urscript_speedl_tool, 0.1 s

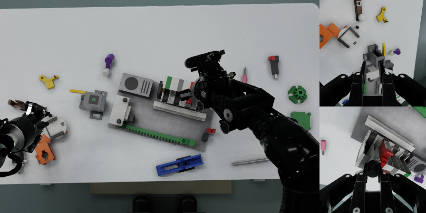R 112 1093 280, -7 97 25, -96 0 -26, 22. L -314 1041 185, 19 88 43, 18 -46 87, 27. Camera 1243, 0 98 21, 100 0 0

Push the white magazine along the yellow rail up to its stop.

speedl(in_tool([-0.011, 0.016, 0.003, 0.00, 0.00, 0.00]), a=5) # right
rq_move(255) # right
speedl(in_tool([0.000, 0.000, 0.000, 0.00, 0.00, 0.00]), a=5) # left
rq_move(173) # left
